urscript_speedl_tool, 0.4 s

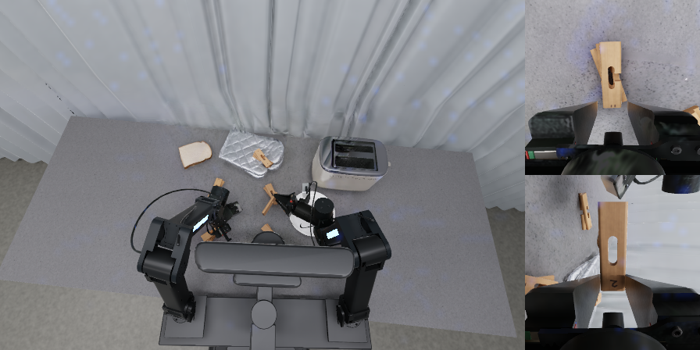R 63 908 296, -82 23 52, -19 -97 13, 27. L -158 1002 214, -2 100 0, -56 -1 83, 39. Camera 1054, 1 92 39, 100 -1 0

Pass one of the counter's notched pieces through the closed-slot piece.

speedl(in_tool([0.000, 0.000, 0.000, 0.00, 0.00, 0.00]), a=5) # right
rq_move(208) # right
speedl(in_tool([0.001, 0.001, 0.000, 0.00, 0.00, 0.00]), a=5) # left
rq_move(137) # left
